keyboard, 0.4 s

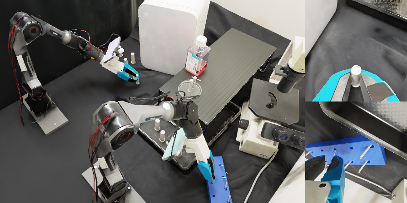R 213 838 314, 39 85 -36, 39 21 90, 15. L -80 861 827, 79 61 -9, -12 1 -99, 12. Camera 904, 0 79 62, 100 0 0

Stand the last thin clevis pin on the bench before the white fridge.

R> d3 f13 s6 i2 l1 x1 L> x12
